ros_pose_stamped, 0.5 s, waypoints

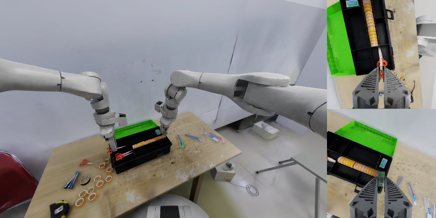R 484 21 158, 31 14 -94, 72 -68 13, 23. L 351 296 154, 1 -1 -100, -96 -28 -1, 16. Base. Camera -120 26 672, 87 0 -50, -1 -100 -1
right_pose: {position: {x: 0.4835, y: 0.0205, z: 0.1581}, orientation: {x: -0.900, y: -0.401, z: -0.173, w: 0.003}}
right_gripper: {position: 0.0233}
left_pose: {position: {x: 0.3511, y: 0.2958, z: 0.1541}, orientation: {x: 0.800, y: -0.600, z: 0.005, w: 0.000}}
left_gripper: {position: 0.0162}
base: {forward: 0.0000, left: 0.0000, turn_left: 0.000}

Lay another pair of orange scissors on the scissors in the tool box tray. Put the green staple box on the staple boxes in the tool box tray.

right_pose: {position: {x: 0.5383, y: 0.0565, z: 0.1506}, orientation: {x: -0.945, y: -0.237, z: -0.221, w: 0.047}}
right_gripper: {position: 0.0193}
left_pose: {position: {x: 0.3556, y: 0.2654, z: 0.1270}, orientation: {x: 0.840, y: -0.543, z: 0.001, w: -0.006}}
left_gripper: {position: 0.0126}
base: {forward: 0.0000, left: -0.0001, turn_left: 0.000}
